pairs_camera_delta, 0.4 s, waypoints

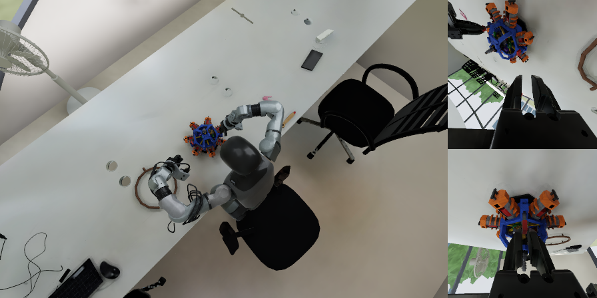R -19 -96 1209, -46 33 82, 13 94 -31, 7. L -219 42 1074, 16 -36 92, -64 67 38, 15. Camera 1235, -1 -30 -95

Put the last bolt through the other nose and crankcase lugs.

R: position x=+0 y=+2 z=+6 rotation rx=-0.4 ry=+0.0 rz=+0.3 grip=-7 | L: position x=+0 y=+0 z=+0 grip=+1
